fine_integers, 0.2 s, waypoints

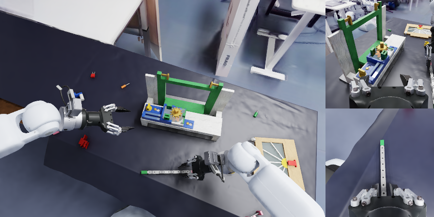R 353 -70 25, -20 61 -77, 95 32 0, 27. L 450 166 185, 46 -67 -58, -82 -57 0, 72. Camera 198 -45 898, 42 14 -90, 31 -95 0
35309,-7014,2520,-14760,-20524,-5378,2658,44985,16643,18485,21831,-11471,11291,7198

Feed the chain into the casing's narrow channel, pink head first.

35106,-6644,1931,-14778,-20498,-5349,2712,45011,16671,18495,21830,-11477,11287,7058
